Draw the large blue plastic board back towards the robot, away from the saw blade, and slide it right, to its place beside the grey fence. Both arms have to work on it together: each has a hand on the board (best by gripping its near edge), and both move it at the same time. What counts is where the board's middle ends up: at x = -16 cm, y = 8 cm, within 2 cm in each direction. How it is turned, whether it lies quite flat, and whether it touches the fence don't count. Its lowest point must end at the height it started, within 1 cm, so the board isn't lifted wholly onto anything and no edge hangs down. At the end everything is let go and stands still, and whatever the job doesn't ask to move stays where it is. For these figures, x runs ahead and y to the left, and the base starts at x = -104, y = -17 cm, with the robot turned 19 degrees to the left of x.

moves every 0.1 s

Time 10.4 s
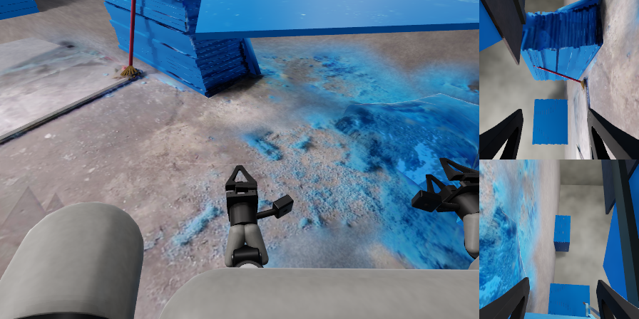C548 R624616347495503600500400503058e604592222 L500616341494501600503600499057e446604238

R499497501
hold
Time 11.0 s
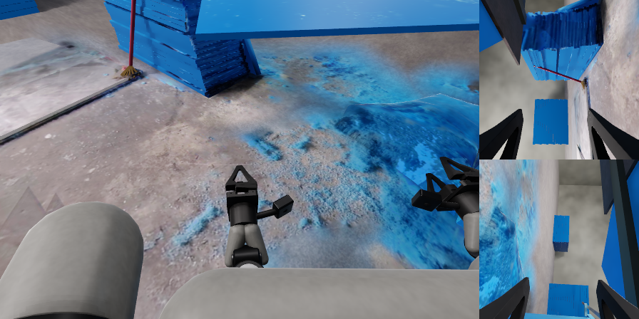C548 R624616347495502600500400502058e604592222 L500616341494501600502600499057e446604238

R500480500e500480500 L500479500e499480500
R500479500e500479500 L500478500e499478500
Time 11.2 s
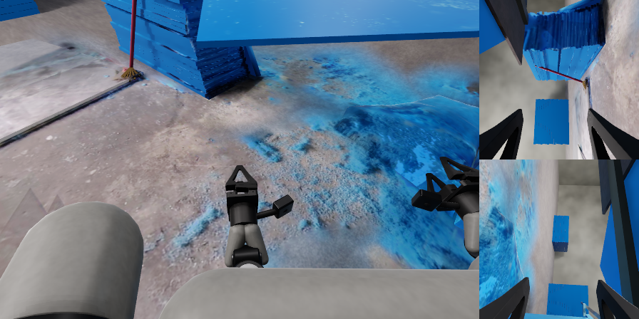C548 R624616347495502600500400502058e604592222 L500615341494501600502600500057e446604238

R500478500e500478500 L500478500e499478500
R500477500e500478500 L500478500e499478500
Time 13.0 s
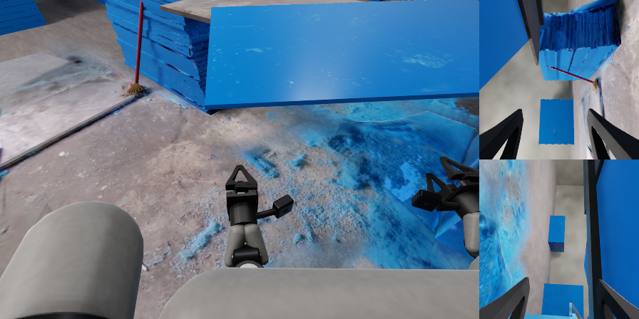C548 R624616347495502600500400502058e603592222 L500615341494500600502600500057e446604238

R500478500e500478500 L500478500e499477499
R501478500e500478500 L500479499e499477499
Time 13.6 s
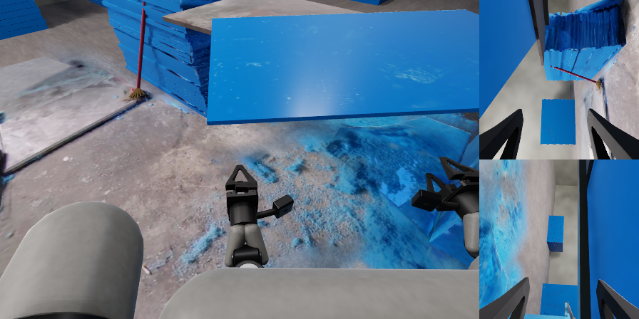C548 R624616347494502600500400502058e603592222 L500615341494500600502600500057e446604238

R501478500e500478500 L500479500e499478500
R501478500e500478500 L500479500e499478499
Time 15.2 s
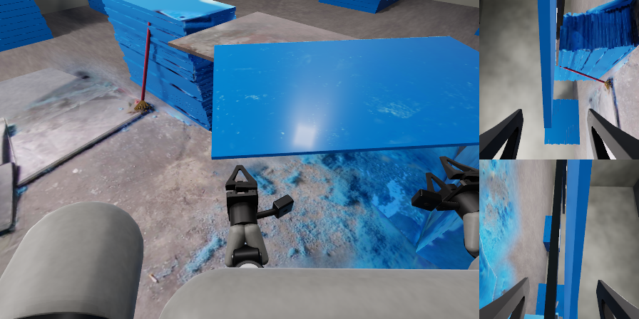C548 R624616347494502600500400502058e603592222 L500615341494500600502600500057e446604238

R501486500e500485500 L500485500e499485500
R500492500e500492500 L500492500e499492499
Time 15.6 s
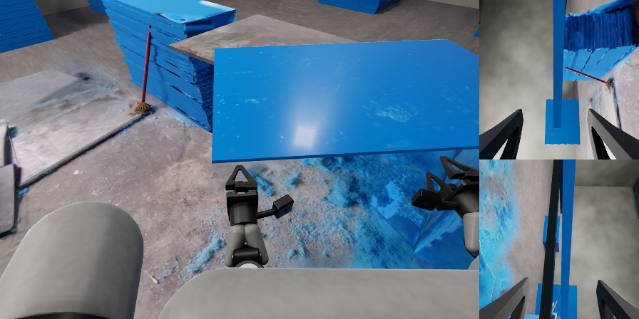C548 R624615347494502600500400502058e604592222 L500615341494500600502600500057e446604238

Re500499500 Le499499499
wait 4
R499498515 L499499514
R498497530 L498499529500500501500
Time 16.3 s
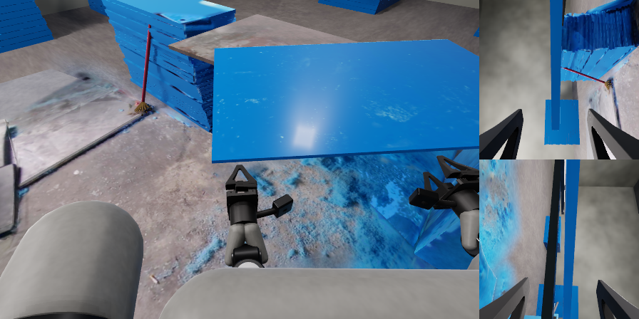C548 R624616349494502600500400502058e604592223 L500616341494501600502600499057e446604239

R498493536501499499500e497507532 L496497535
R501490532502500498484e492510530 L498494531501499500485
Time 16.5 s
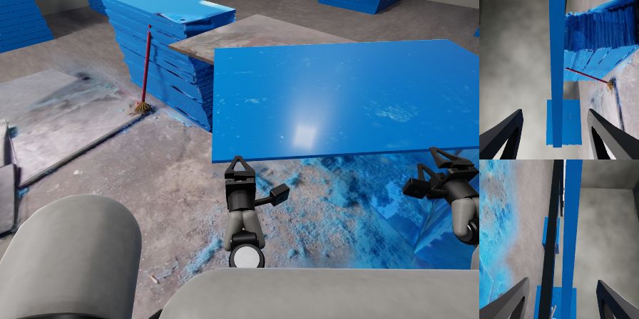C548 R623616356493502600499400502058e604593230 L499616349494500600501600500057e447605243

R500495525501500500484 L499498524499500500485
R497499520500500501492 L499499520499500500492
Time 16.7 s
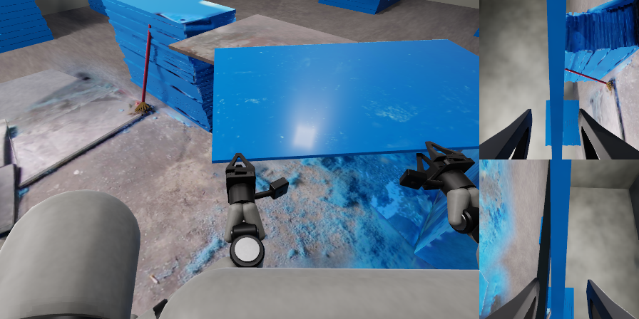C548 R623614362494500600498400500041e603595236 L499616354494501600501600499041e449605246

R500500516 L498497517e508503505
R500500510e489508510 L500499510e508503500
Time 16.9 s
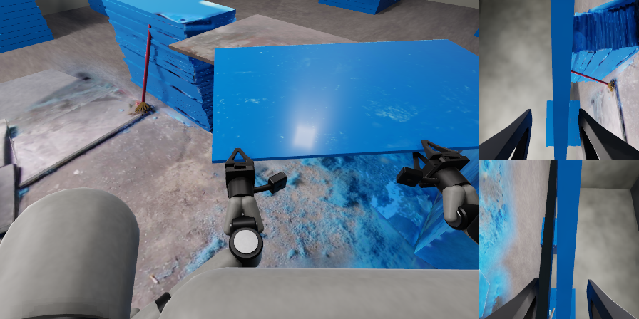C548 R622615365493500600499400500041e602595238 L499615357494500600501600500041e450606247

R501498509499500500490e487510509 L499499508500500500490
R501499508499500501490 L500503507499500500490
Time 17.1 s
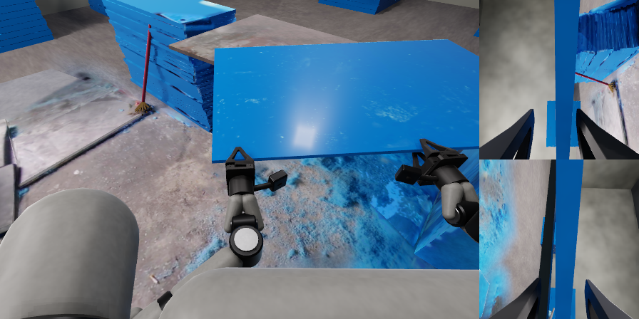C548 R623615366493501600499400501038e600597239 L499615358494500600501600500037e450606248

R500499508500500501494 L498501509500499500494
R500498506 L499499506
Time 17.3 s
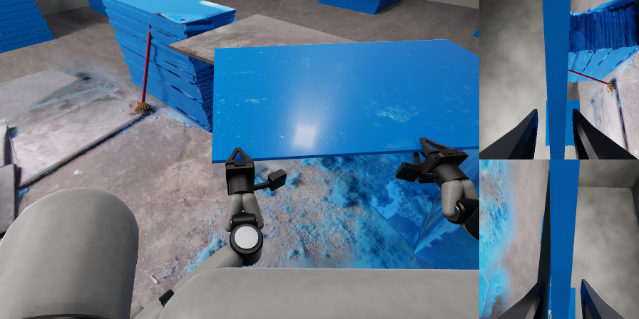C548 R623614368494501600499400501031e600597241 L499616359493501600501600499031e451606248

R498500503500500500469 L499498504500500500469
R499501501499500500469e494504502 L499498502500500500469
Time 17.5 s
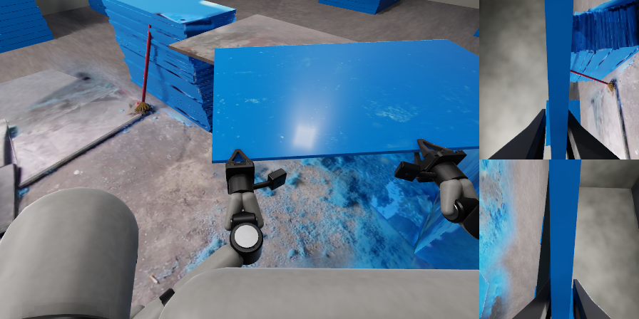C548 R623615368494501600499400501014e599598242 L499616360493501600501600499014e451606248

R499500501499500500483e494504502 L499498502500500500483
R499500500500499500490 L499497502501500500490
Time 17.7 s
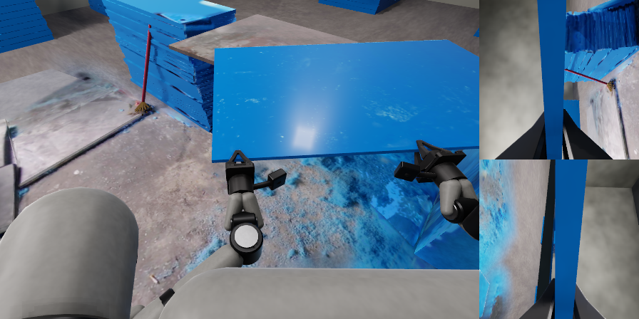C548 R623615368494501600499400501011e598598242 L499616360493501600501600499011e451606248

R499500500500500500490 L499498502501500500490
R500500501500500500490 L499498502500500500490
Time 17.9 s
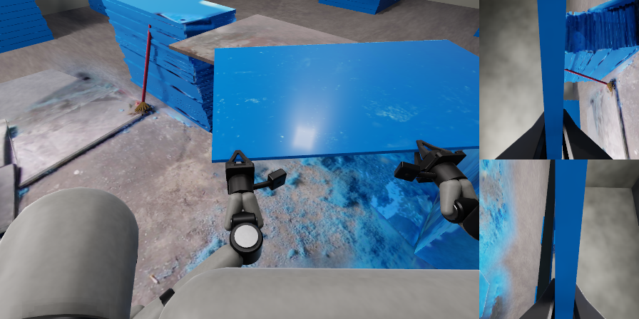C548 R623615368494501600499400501011e598598242 L499616360493501600501600499011e451606248

R500495500 L499493502
R500490500 L500489501
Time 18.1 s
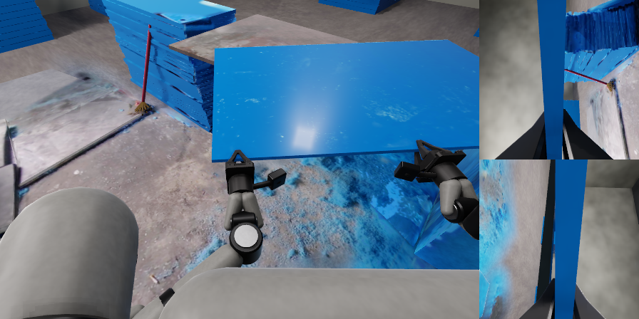C548 R623615368494501600499400501011e598598242 L499615360494502600501600498011e451606248

R499492500 L500491501e500500498
R500493500 L501494500e502500498
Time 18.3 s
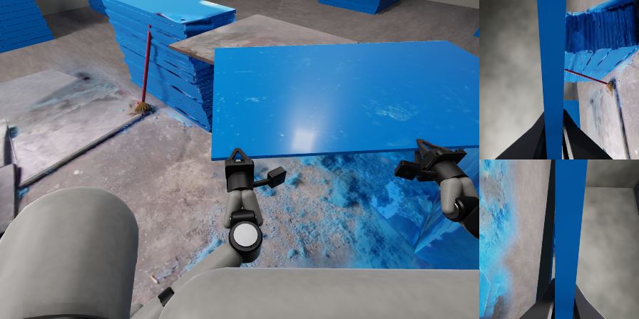C548 R623614368494502600499400502011e598598242 L499615360494502600501600498011e451606248

R500495500 L500496499
R500495500 L500496500
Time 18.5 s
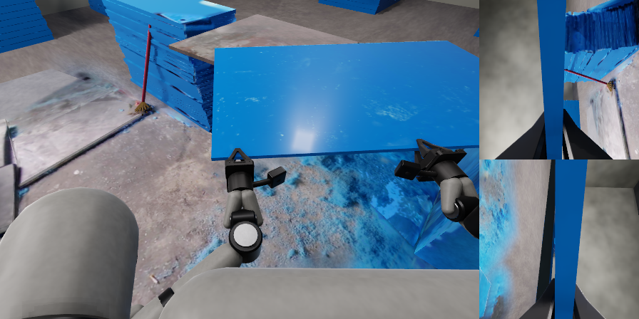C548 R623614368494502600499400502011e598598242 L499615360494502600501600498011e451606248

R500495500 L500496500
R500495500 L500496499
R500496500 L500496500
R500496500 L500497500
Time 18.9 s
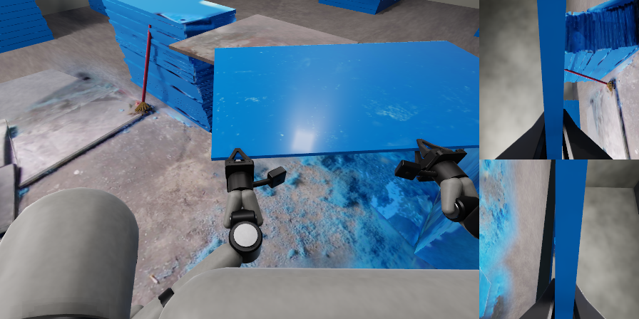C548 R623614368494502600499400502011e598599241 L499614360494502600501600498011e451606248

R500496500 L500497500
R500496500 L500497500
R500496500 L501497500
R500497500 L501497500
R500497500 L501497500
R500497500 L501498500
R500497500 L501498500
R500497500 L501498500
R500497500 L500498500
R500498500
R499498501
R500497501
R500497500 L500498500 B501504497
R500497500 B503509494
R499498500 B505513492
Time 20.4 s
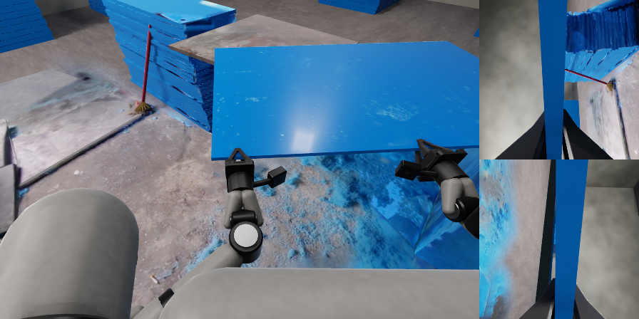C548 R623614368494502600499400502011e598599241 L499614360494502600501600498011e451607248

R500498501 B506517490
R500498501 B506518489
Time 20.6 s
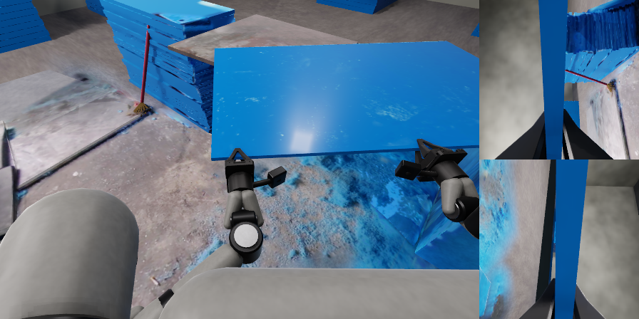C548 R623614368494502600499400502011e598599241 L499614360493502600501600498011e451607248

R500498500 B506519489
B506519489
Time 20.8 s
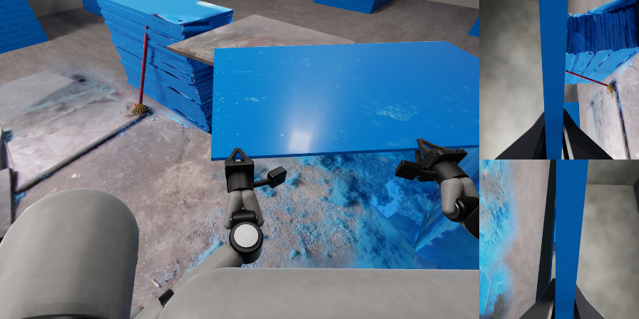C548 R623614368494502600499400502011e598599241 L498614360493502600501600498011e451607248

B506519489
B506519488
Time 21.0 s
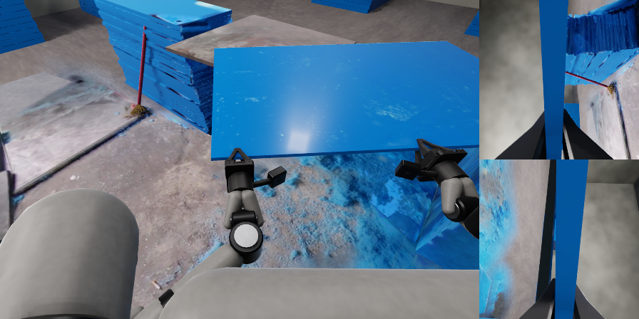C548 R623614368494502600499400502011e598599241 L498614360493502600501600498011e451607248

B507518488
B507518488
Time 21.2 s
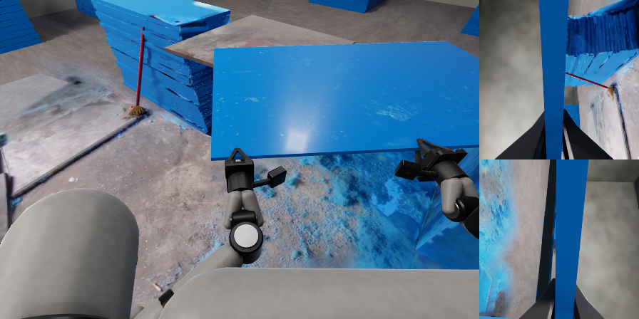C548 R623614368494502600499400502011e598599241 L498614360493502600501600498011e451607248

B507518488
B506519488
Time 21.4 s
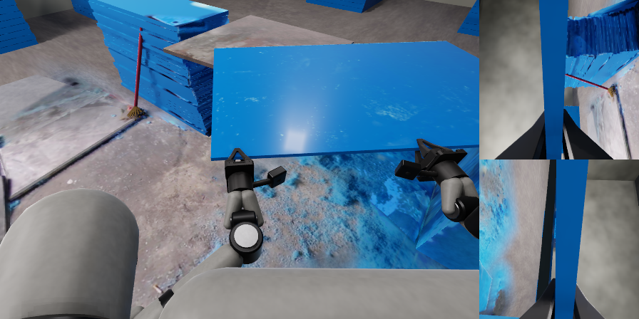C548 R623614368494502600499400502011e598599241 L498614360493502600502600498011e451607248

B506519488
B506519488
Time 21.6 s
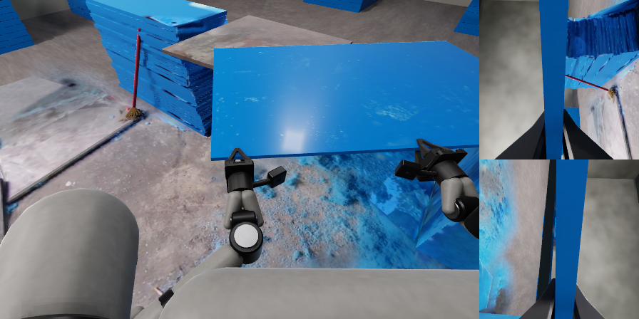C548 R623614368494502600499400502011e598599241 L498614360493502600502600498011e451607248

B506519488
B506518488
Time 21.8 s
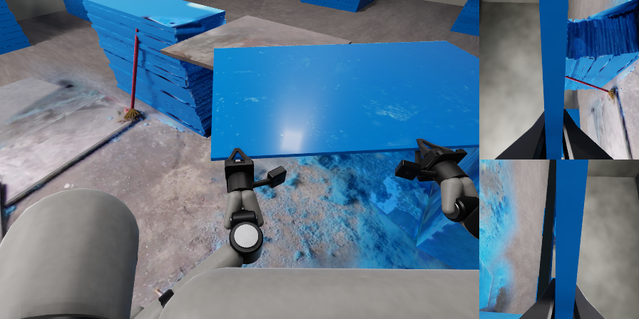C548 R623614368494502600499400502011e598599241 L498614360493502600502600498011e451607248

L501500502 B506518488
L501500502 B506518488
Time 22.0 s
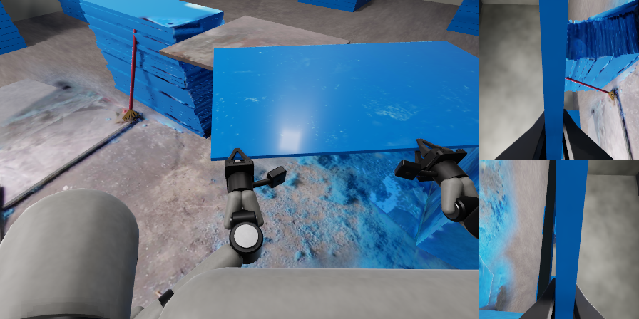C548 R623614368494502600499400502011e598599241 L498614360493502600502600498011e451607248

L501500502 B506519488
L501500502 B506519488
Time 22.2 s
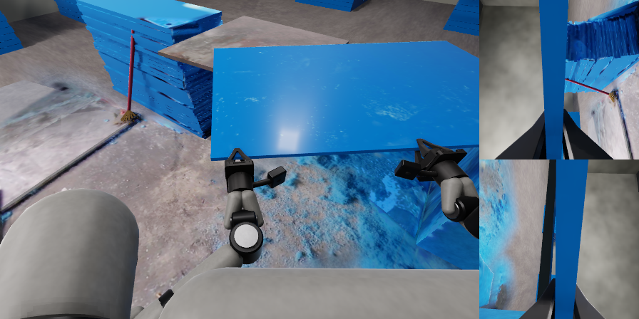C548 R623614368494502600499400502011e598599241 L498614360493502600502600498011e451607248

L501500502 B506519488
L501500502 B506519488
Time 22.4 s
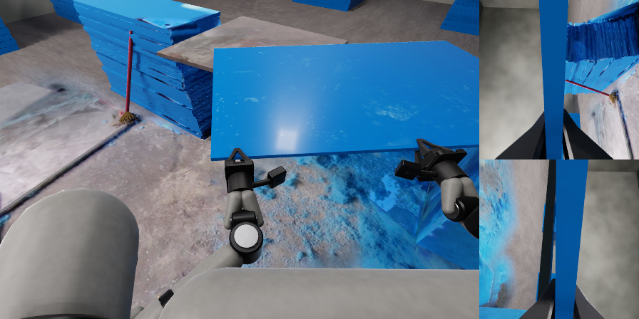C548 R623614368494502600499400502011e598599241 L498614360493502600502600498011e451607248

L501500502 B507518488
L501500502 B507518488
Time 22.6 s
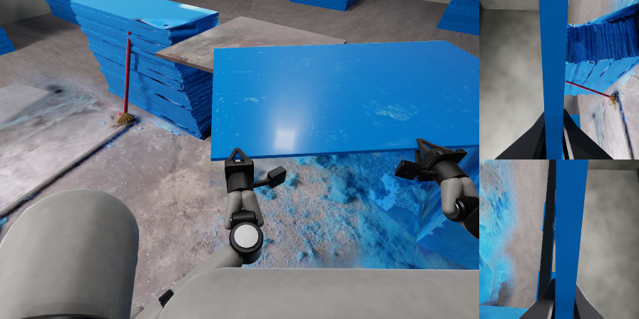C548 R622614368494502600499400502011e598599241 L498614359493502600502600498011e451607248

L501500502 B507518488
L501499502 B506519488
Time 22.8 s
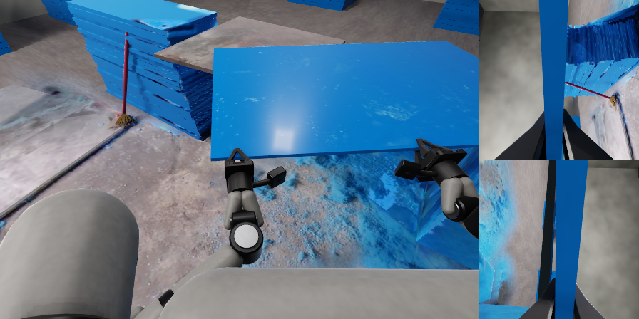C548 R622614368494502600499400502011e598599241 L498614359493502600502600498011e451607248

L501500502 B506519488
L501500502 B506519488
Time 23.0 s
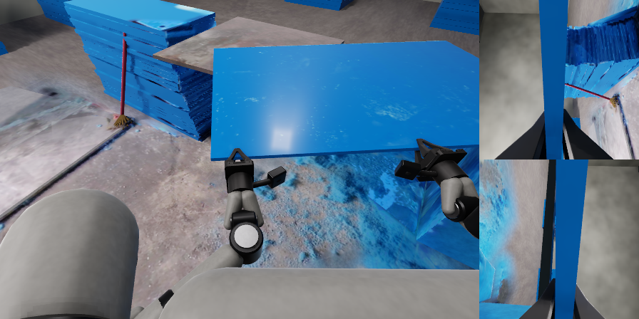C548 R622614368494502600499400501011e598599241 L498614359493502600502600498011e451607248

L501499502 B506519488
L501499502 B506518488
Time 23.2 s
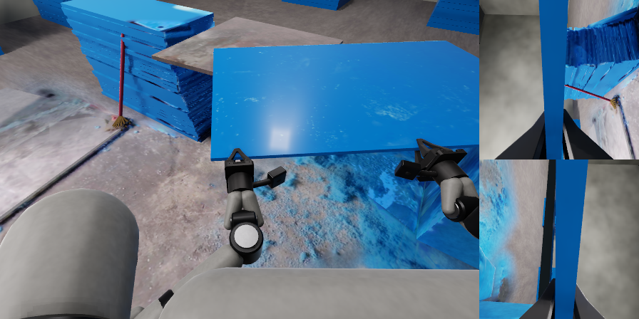C548 R622614368494502600499400501011e598599241 L498614359493502600502600498011e451607248

L501500502 B506518488
L501500502 B506518488
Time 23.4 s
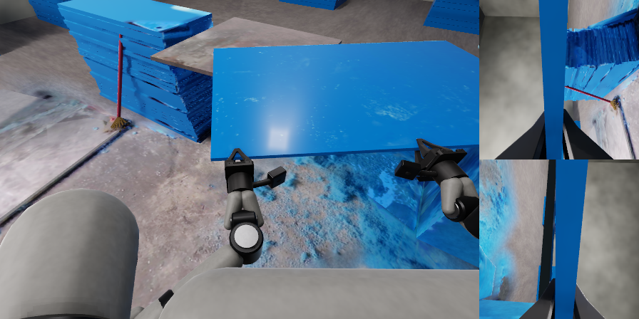C548 R622614368494502600499400501011e598599241 L498614359493502600502600498011e451607248

L501499503 B506519488
L501499503 B506519488
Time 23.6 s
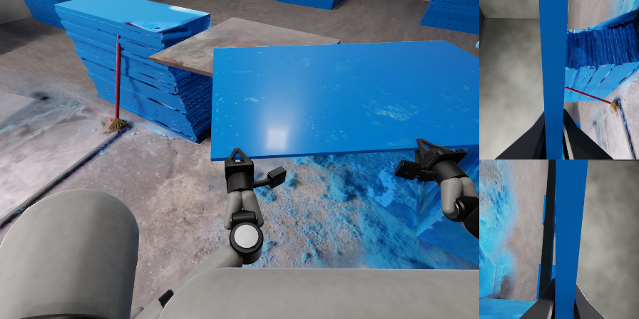C548 R622614368494502600499400501011e598599241 L498614359493502600502600498011e451607248

L501499502 B506519488
L501499502 B506519488
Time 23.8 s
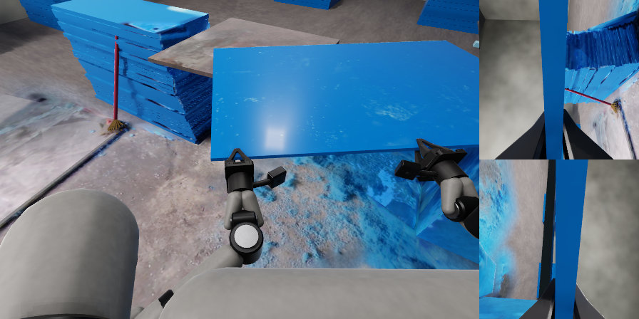C548 R622614368494502600499400501011e598599241 L498614359493502600502600498011e451607248

L501499502 B506518488
L501499503 B506518488
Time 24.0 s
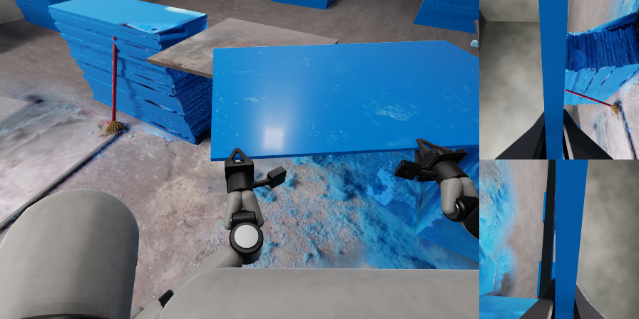C548 R622614368494502600499400501011e598599241 L498614359493502600502600498011e451607248

L501499503 B506518488
L501499503 B506518488
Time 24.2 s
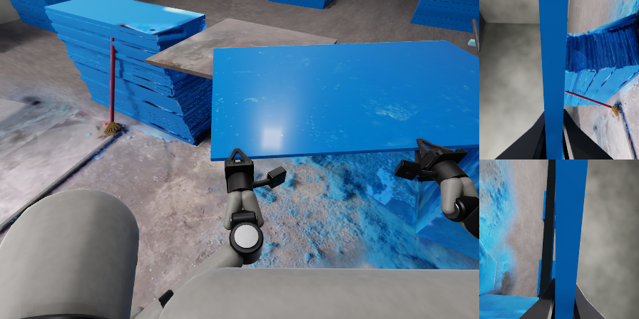C548 R622614368494502600499400501011e598599241 L498614359493502600502600498011e451607248

L501499502 B506519488
L501499503 B506519488
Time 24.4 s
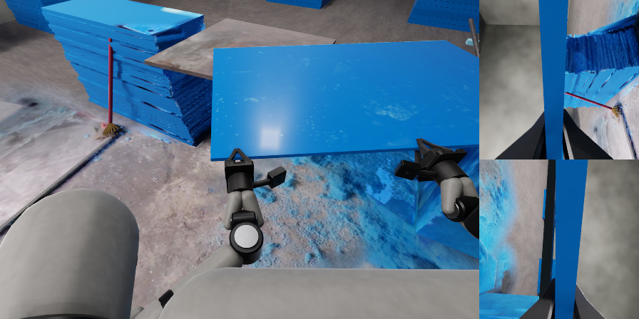C548 R622614368494501600499400501011e598599241 L498614359493502600502600498011e451607248

L501499503 B506519488
L501499503 B506519488
